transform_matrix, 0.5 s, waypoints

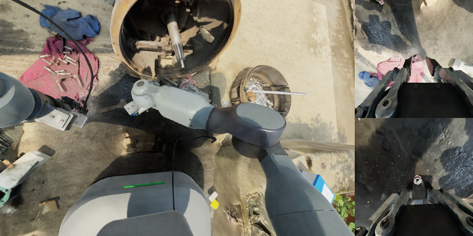R 393 -1 -6, 1 0 -100, 81 59 0, 21. L 328 250 188, 1 1 -100, -91 42 0, 35. Camera 284 1 759, 5 -24 -97, 0 -97 24
right matrix: -0.585 0.811 0.006 0.393 0.811 0.585 -0.003 -0.001 -0.006 0.003 -1.000 -0.006; gripper: 0.021
left matrix: -0.424 -0.906 0.005 0.328 -0.906 0.424 0.006 0.250 -0.007 -0.002 -1.000 0.188; gripper: 0.035

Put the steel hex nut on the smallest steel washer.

right matrix: -0.446 0.895 0.003 0.368 0.895 0.446 -0.008 -0.151 -0.009 -0.001 -1.000 0.108; gripper: 0.016
left matrix: -0.425 -0.905 0.005 0.328 -0.905 0.425 0.006 0.250 -0.007 -0.003 -1.000 0.187; gripper: 0.036
